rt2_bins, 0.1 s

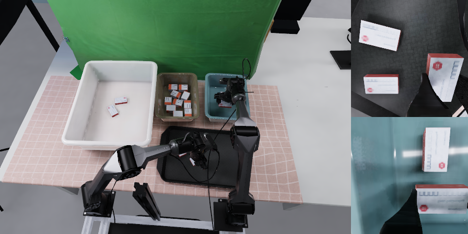R 529 -281 75, 22 0 -97, -3 -100 0, 67. L 201 -132 74, 6 -11 -99, -86 -51 0, 36. Camera -142 -46 1029, 51 3 -86, 6 -100 1

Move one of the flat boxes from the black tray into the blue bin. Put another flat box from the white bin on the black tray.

0 128 128 122 128 128 128 124 128 128 122 128 128 128 202
